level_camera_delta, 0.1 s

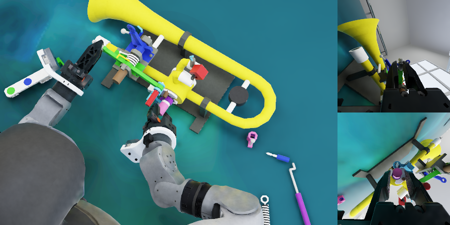R -17 875 339, 0 55 84, -64 -64 42, 29. L -147 795 458, 58 -20 79, 6 -96 -28, 10. Camera 949, 0 93 36, 100 0 0

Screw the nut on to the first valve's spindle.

R500500500500500500501 L500500501500500500515
